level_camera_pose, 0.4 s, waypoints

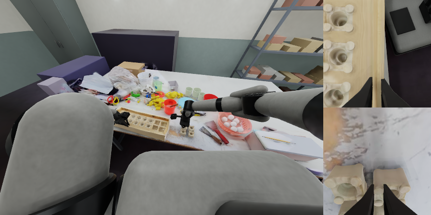R 175 623 396, 1 100 -3, 30 3 95, 10. L -254 582 378, 55 82 -18, -29 -1 -96, 9. Base. Camera 664, 0 72 70, 100 0 0
R544656349501600497530503595010 L437645345555582482471499404009 B500500500

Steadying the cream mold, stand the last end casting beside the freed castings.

R543656352501600500530500595022 L437645345554582483471499404000
